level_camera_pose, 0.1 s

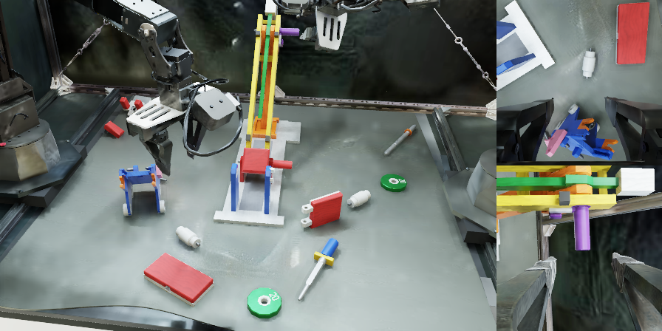R 116 310 968, -43 52 74, 9 -79 61, 41. L -112 431 650, 6 100 -2, -61 2 -79, 53. Camera 587, 0 56 83, 100 0 0
R529577492457552574509421561041 L472608413506600498439502421053

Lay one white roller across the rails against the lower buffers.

L474623407501600501431501428054
